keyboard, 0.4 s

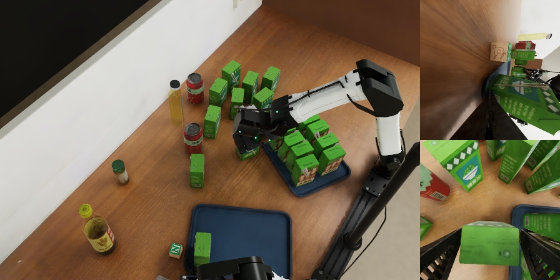R 124 1015 726, -24 85 47, 88 -1 48, 89. L -41 1082 326, 7 46 89, 5 -89 46, 0. Camera 1101, 0 82 58, 100 0 0

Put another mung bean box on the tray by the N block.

R> r1
